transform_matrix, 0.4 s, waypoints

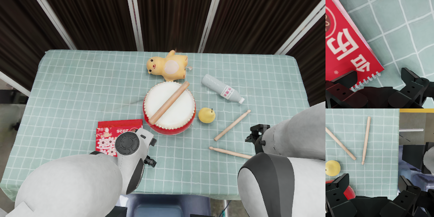R 328 -252 306, -3 -1 -100, -100 1 3, 85. L 325 101 1, -1 0 -100, -40 -92 1, 85. Camera 248 -5 844, 35 3 -93, 9 -100 0
right matrix: -0.012 -1.000 -0.026 0.328 -1.000 0.012 -0.014 -0.252 0.015 0.025 -1.000 0.306; gripper: 0.085
left matrix: 0.915 -0.403 -0.015 0.325 -0.403 -0.915 -0.004 0.101 -0.012 0.009 -1.000 0.001; gripper: 0.085

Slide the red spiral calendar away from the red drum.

right matrix: -0.012 -1.000 -0.026 0.328 -1.000 0.012 -0.014 -0.252 0.015 0.026 -1.000 0.306
left matrix: 0.911 -0.412 -0.013 0.321 -0.412 -0.911 -0.006 0.095 -0.010 0.011 -1.000 0.003
